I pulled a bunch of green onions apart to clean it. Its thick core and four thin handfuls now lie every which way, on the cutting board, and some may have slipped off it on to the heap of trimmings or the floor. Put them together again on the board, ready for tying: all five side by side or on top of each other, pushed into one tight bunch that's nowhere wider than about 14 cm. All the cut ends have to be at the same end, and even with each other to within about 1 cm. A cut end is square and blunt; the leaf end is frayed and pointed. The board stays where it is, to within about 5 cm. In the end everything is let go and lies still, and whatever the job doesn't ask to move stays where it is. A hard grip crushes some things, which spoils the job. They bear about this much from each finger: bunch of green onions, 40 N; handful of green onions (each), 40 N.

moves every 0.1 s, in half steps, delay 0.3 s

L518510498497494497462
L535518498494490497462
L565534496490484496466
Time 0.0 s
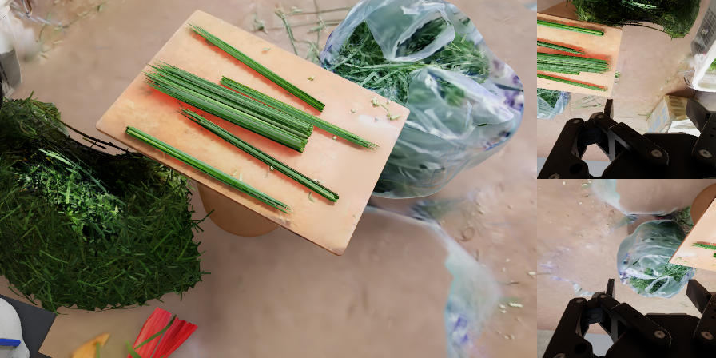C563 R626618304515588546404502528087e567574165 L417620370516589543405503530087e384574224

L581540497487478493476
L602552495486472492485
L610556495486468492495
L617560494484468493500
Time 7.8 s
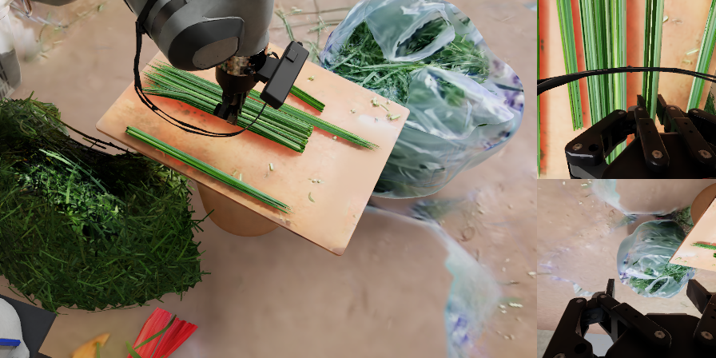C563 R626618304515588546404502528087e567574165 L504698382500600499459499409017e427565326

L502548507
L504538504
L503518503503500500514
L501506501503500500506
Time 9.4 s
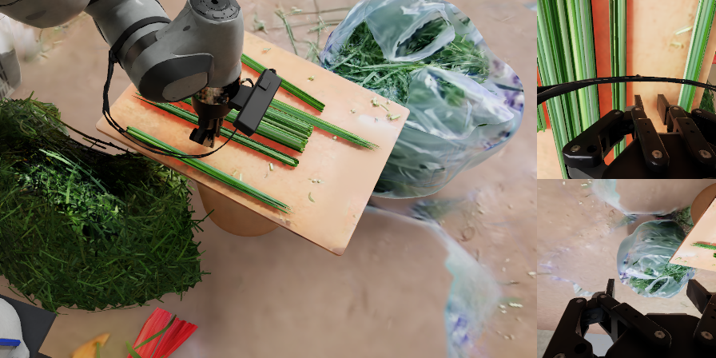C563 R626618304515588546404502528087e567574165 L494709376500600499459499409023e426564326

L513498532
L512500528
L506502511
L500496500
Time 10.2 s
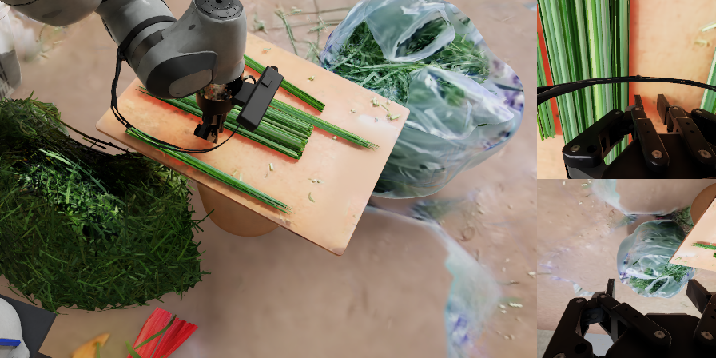C563 R626618304515588546404502528087e567574165 L496712382500600500459500409023e428568329

L517410522500500500526
L526404533500502500526
L546420556497502500523
L558440572497502500514
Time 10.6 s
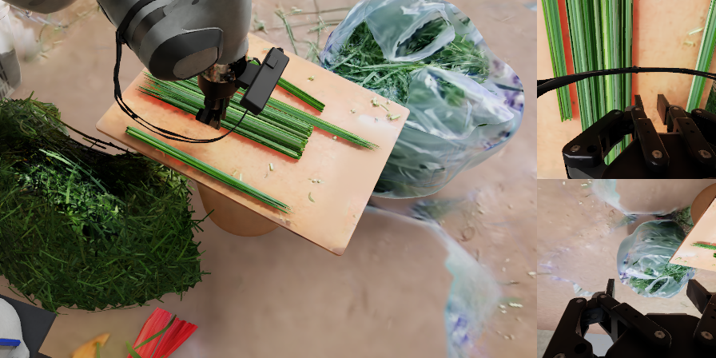C563 R626618304515588546404502528087e567574165 L497699383500600500459500409025e426563324

L567466584499502501505
L567476584
L555480570500502503500
L546480561
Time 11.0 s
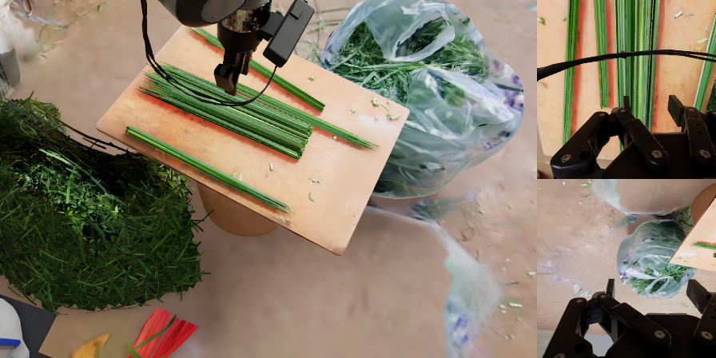C563 R626618304515588546404502528087e567574165 L508682397501600500458500409050e427565325

L529488542
L520494531
L509500514
L502502507
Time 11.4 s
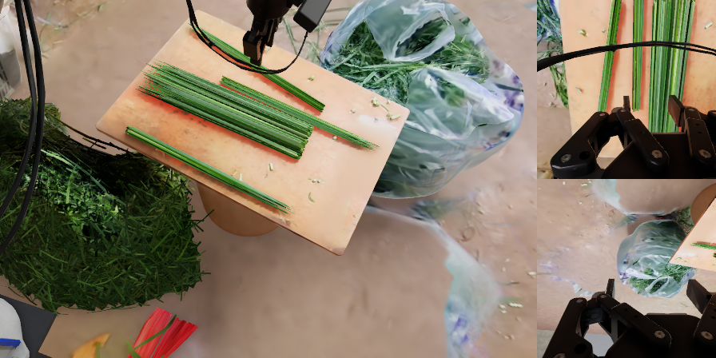C563 R626618304515588546404502528087e567574165 L517678408500600500457500410050e433572332

hold
hold
hold
L506518497500502500480
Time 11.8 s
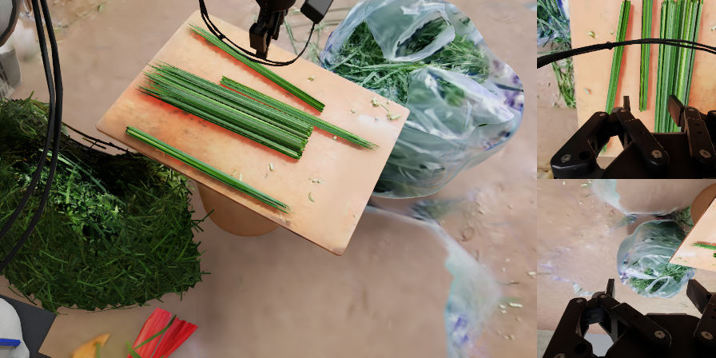C563 R626618304515588546404502528087e567574165 L519678411500600500457500410050e434575334

L514536491500500500480
L524564484500500500484
L529578481501498501493
L532586478
L532586481
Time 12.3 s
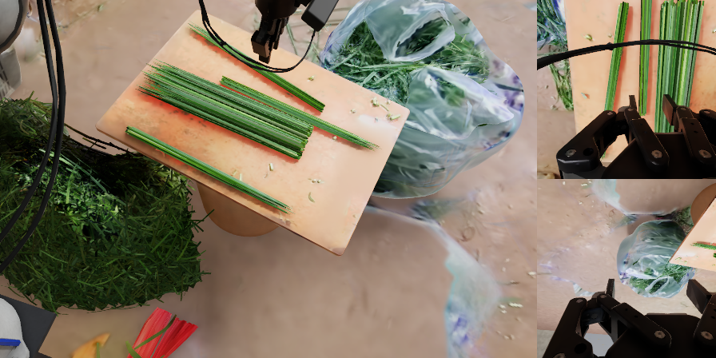C563 R626618304515588546404502528087e567574165 L521683409500600499457499410033e436577335

L522572488
L513560496
L503550503
L503552503
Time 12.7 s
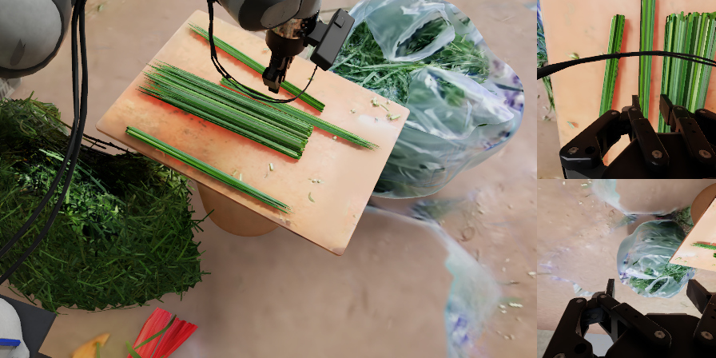C563 R626618304515588546404502528087e567574165 L527700404500600499457499410030e441584337

L503544503
L503534503
L500514503501498499470
L500504500501498499470
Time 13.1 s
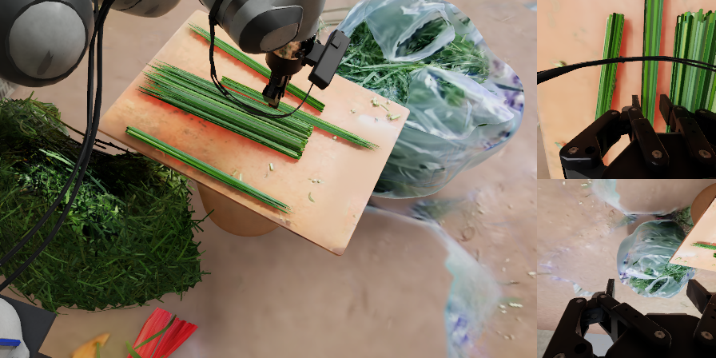C563 R626618304515588546404502528087e567574165 L528712404500600499457499410030e444589340

L500500497500500500474
L497500494500500500483
L497498497500500500482
L497498497500500500482
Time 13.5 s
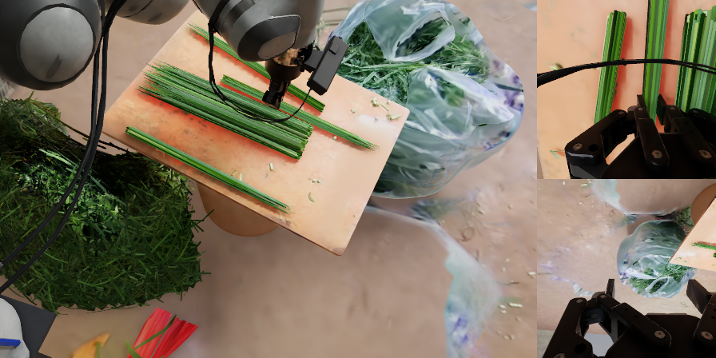C563 R626618304515588546404502528087e567574165 L528714404500600500458500409017e445591340

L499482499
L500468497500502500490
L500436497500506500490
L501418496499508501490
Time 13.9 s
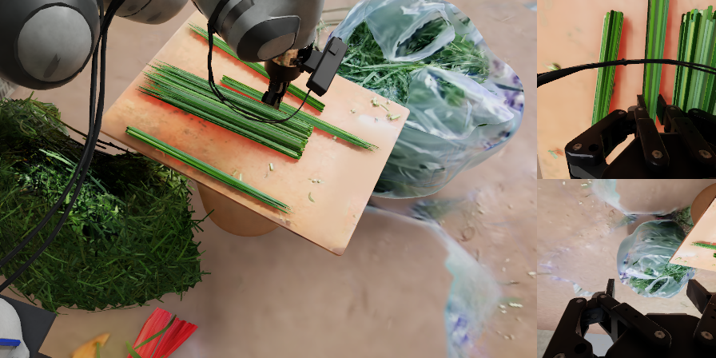C563 R626618304515588546404502528087e567574165 L528713403500600500458500409017e445590340

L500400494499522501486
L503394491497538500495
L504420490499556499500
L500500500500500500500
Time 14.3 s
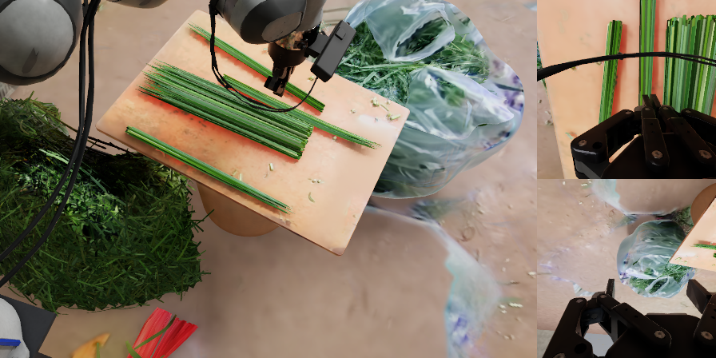C563 R626618304515588546404502528087e567574165 L528697403499600501449500414000e442583336

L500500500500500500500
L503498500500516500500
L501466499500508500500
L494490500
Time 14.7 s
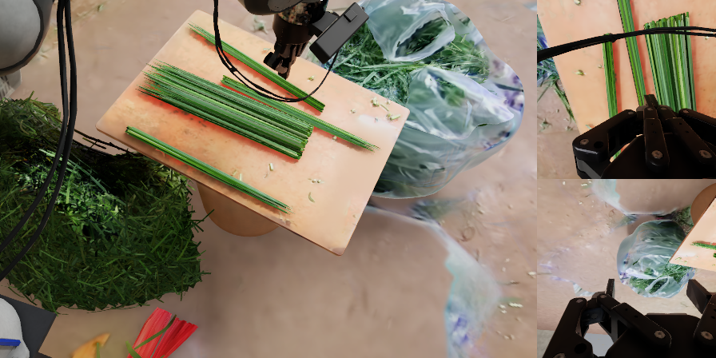C563 R626618304515588546404502528087e567574165 L528689402500600500437500422000e440578333

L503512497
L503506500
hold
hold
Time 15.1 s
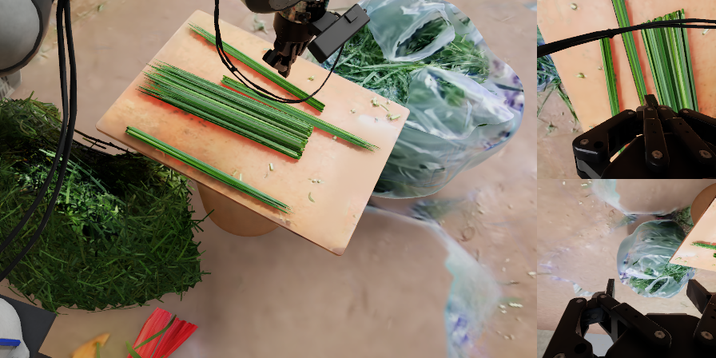C563 R626618304515588546404502528087e567574165 L528687402499600500433500426000e440577333

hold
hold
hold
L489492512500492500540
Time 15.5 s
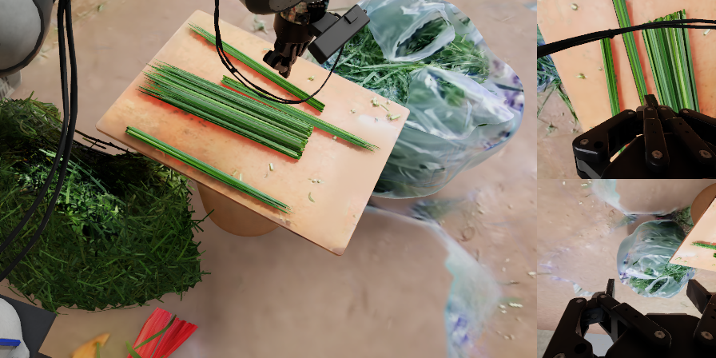C563 R626618304515588546404502528087e567574165 L528686402500600500433500425000e440578333

L476482524500482500540
L461466540499472499540
L457460545499466499537
L467468535500472500528
L478480523499482501520
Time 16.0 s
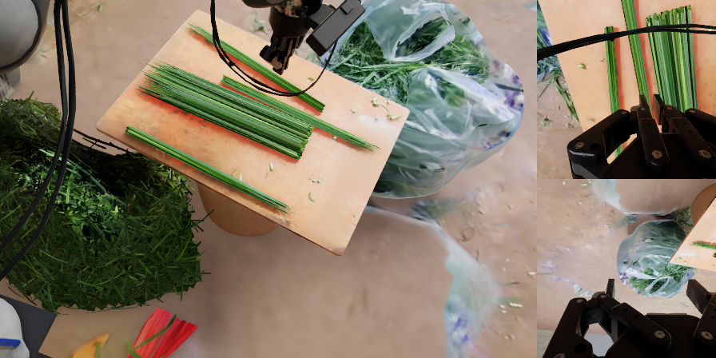C563 R626618304515588546404502528087e567574165 L525684406500600500441500419017e439577333

L493492507499492501511
L496496504
hold
hold
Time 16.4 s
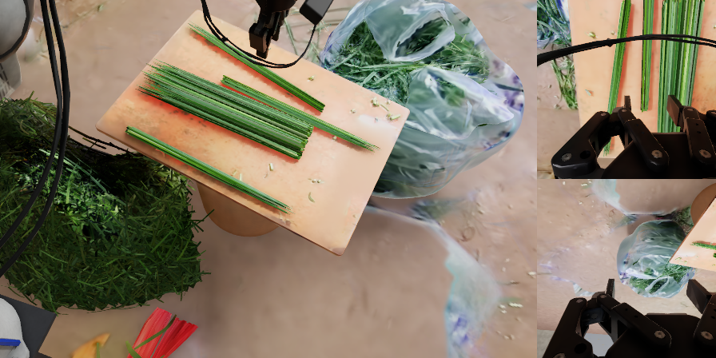C563 R626618304515588546404502528087e567574165 L519678412500600499456500410049e436575333

hold
hold
hold
hold
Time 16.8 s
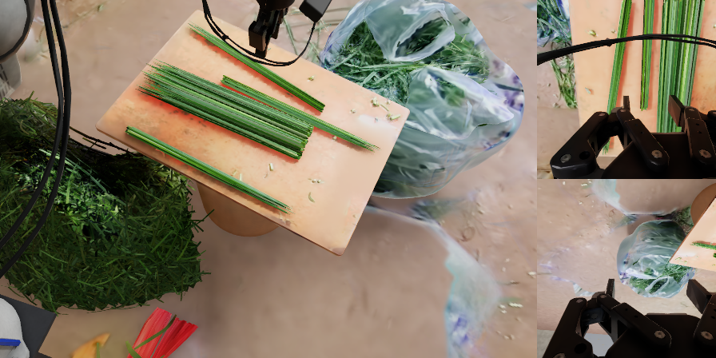C563 R626618304515588546404502528087e567574165 L519678412500600499456499410050e437576333

L507516496501500499480
L513532490501500499480
L524560481500500500484
L529574475500500500494
L532582475
L532584475
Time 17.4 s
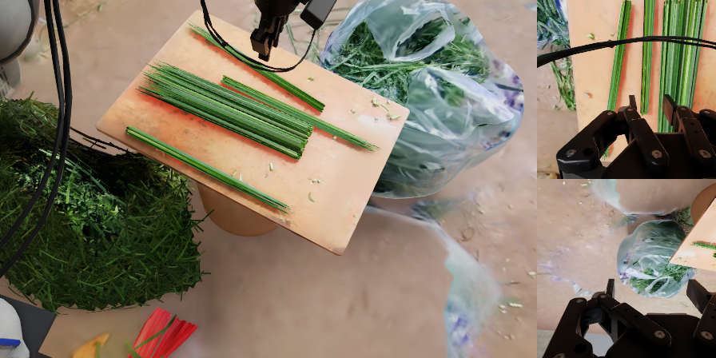C563 R626618304515588546404502528087e567574165 L521683411500600499456500410033e438577334

L521572484
L514560491
L504548501
L503548503
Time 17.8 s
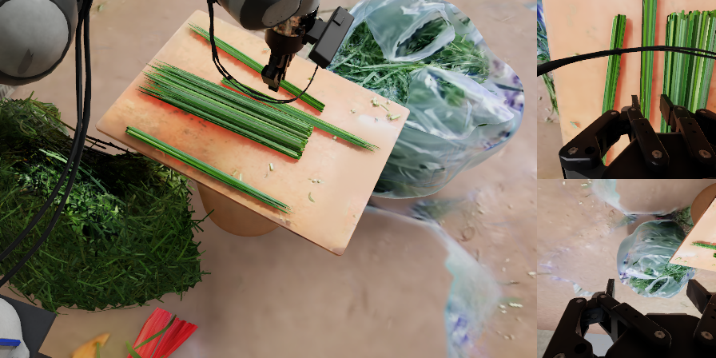C563 R626618304515588546404502528087e567574165 L527700405501600499456499410030e443583336

L503544503
L501536501
L500518503
L500508503
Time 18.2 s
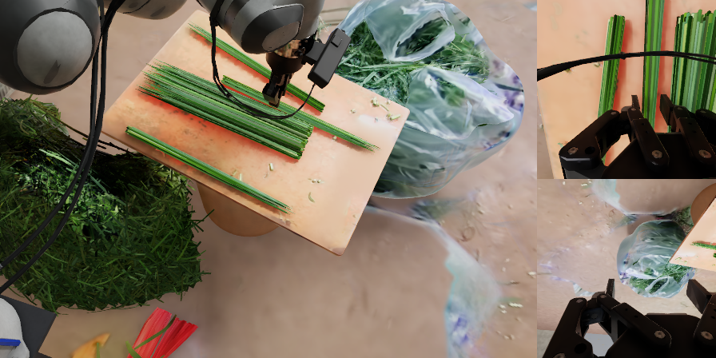C563 R626618304515588546404502528087e567574165 L528710404500600499456499410030e446588338

L500502500501498501469
L499502499501498501469
L499502496501500501473
L496502493500500500482
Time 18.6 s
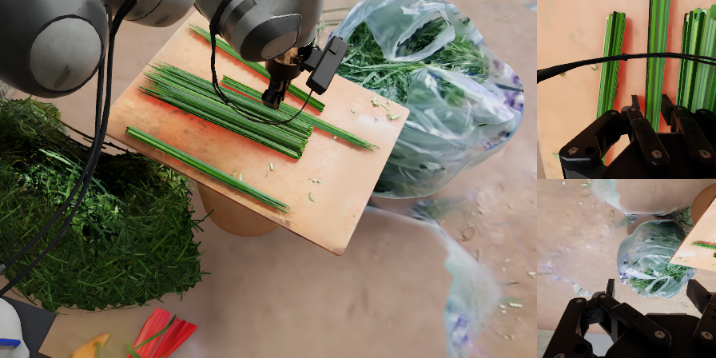C563 R626618304515588546404502528087e567574165 L528714404501600499456500410029e447591339

L496502493500500500482
L497500494500500500482
hold
hold
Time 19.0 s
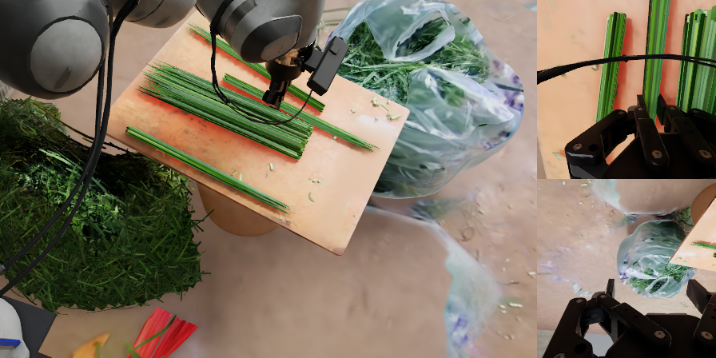C563 R626618304515588546404502528087e567574165 L528714404500600500456500410017e447590338

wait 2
L499484499
L499468499500502500490
L500436497500506500490
L501416496499508501490
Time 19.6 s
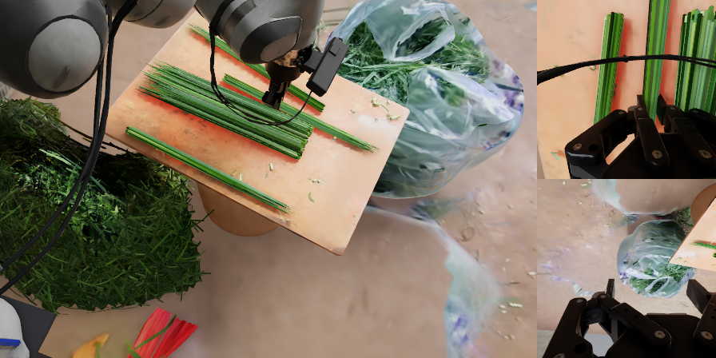C563 R626618304515588546404502528087e567574165 L528714404500600500456500410017e447589338

L503398494499522501490
L503392494499536501490
L504418493497554500490
L501446493497568500490
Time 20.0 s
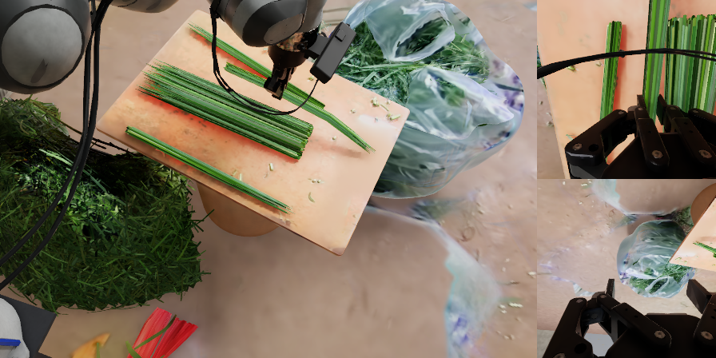C563 R626618304515588546404502528087e567574165 L528698403500600501448501414017e444583335

L504472493499572499490
L504474496500570500490
L503474494500570500490
L504478493499572501490
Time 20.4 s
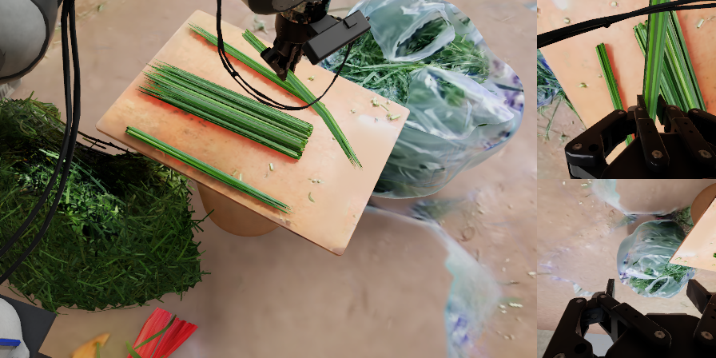C563 R626618304515588546404502528087e567574165 L529685402500600500419500441017e441577332

L504484496499572499490
L504484496500570500490
L503486497500570500490
L503488494499570501490
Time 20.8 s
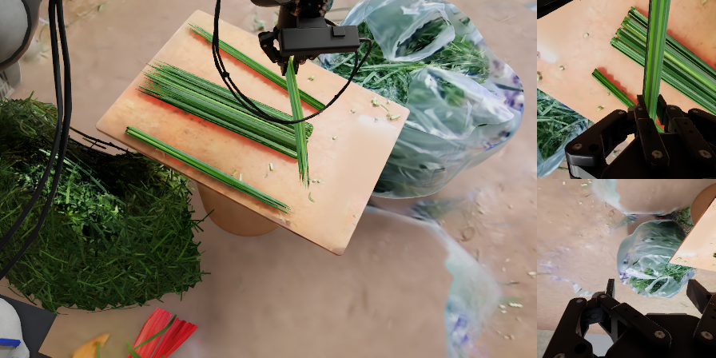C563 R626618304515588546404502528087e567574165 L530681400500600500400500491017e438576332

L503488494497570500490
L504490496500572500490
L506490497500572500490
L504490496500570500490
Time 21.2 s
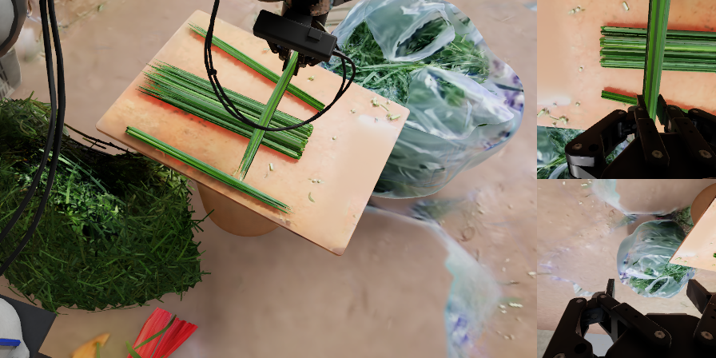C563 R626618304515588546404502528087e567574165 L531678399500600500410500543017e437576333

L503490497497570500490
L503490497499570499490
L506490497500572500490
L504490496500572500490
